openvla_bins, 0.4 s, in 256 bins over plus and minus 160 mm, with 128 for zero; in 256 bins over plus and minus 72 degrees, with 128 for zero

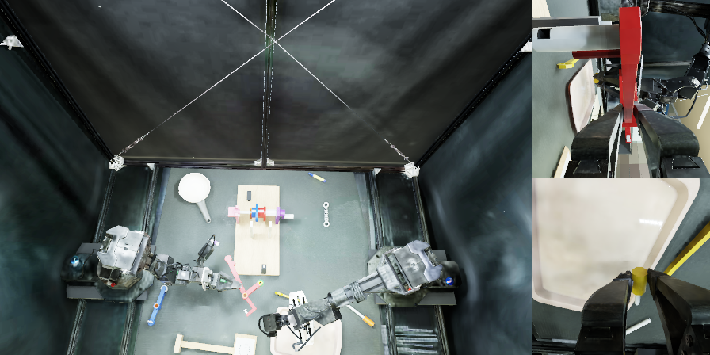R 122 453 1112, 11 41 91, -15 -89 42, 13. L -84 340 1087, 100 10 -2, 3 -45 -89, 8. Camera 1249, 2 -43 -90

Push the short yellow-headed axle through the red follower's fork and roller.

128 128 128 128 128 128 0 128 128 128 128 128 128 0
